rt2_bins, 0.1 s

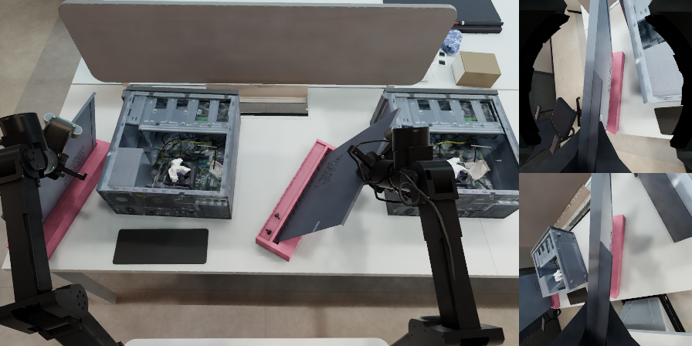R 407 -239 300, 55 25 -80, -40 -76 -51, 4. L 436 480 299, 52 34 -79, -21 -84 -51, 4. Camera -4 -2 999, 50 -1 -86, 0 -100 1

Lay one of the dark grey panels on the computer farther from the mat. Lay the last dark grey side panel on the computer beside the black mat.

0 128 127 131 129 127 127 255 128 127 130 128 128 128 255
